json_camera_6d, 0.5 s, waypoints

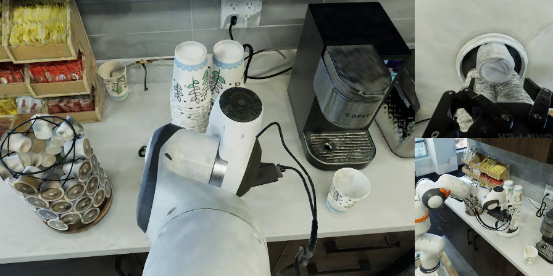R 27 66 843, -7 35 93, -97 20 -15, 88. Camera 850, -1 -60 -80
{"arm": {"position": [0.027, 0.066, 0.843], "rotation": [0.243, 0.914, -0.326, -0.967, 0.203, -0.154], "gripper": 0.088}}

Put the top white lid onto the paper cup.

{"arm": {"position": [0.024, 0.080, 0.882], "rotation": [0.245, 0.916, -0.316, -0.967, 0.208, -0.148], "gripper": 0.088}}
